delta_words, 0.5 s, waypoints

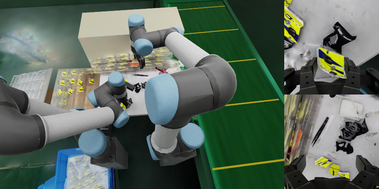R -31 721 627, 0 100 0, 41 0 -91, 85. L -131 873 410, 0 100 0, 85 0 -53, 45. Camera 924, -1 88 48, 100 1 0

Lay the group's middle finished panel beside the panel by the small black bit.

R tipaway 0 L right 61 down 26 near 3 ccw 3 close 10
